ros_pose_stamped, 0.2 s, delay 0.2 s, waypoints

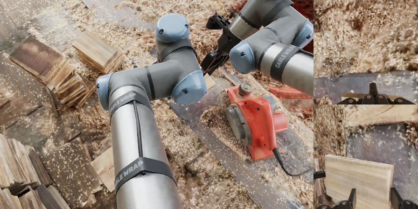R 577 86 85, -31 49 -81, 43 -69 -58, 53. L 508 211 80, -9 -3 -100, 87 48 -9, 0. Camera 194 281 811, 37 -3 -93, -9 -100 0
right_pose: {position: {x: 0.5773, y: 0.0857, z: 0.0849}, orientation: {x: -0.916, y: -0.260, z: 0.086, w: 0.293}}
right_gripper: {position: 0.0529}
left_pose: {position: {x: 0.5075, y: 0.2112, z: 0.0795}, orientation: {x: -0.509, y: -0.859, z: 0.035, w: 0.031}}
left_gripper: {position: 0.0000}

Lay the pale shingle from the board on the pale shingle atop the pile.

right_pose: {position: {x: 0.5531, y: 0.1073, z: 0.1046}, orientation: {x: -0.909, y: -0.278, z: 0.092, w: 0.297}}
right_gripper: {position: 0.0520}
left_pose: {position: {x: 0.4877, y: 0.2265, z: 0.0983}, orientation: {x: -0.511, y: -0.859, z: 0.038, w: 0.022}}
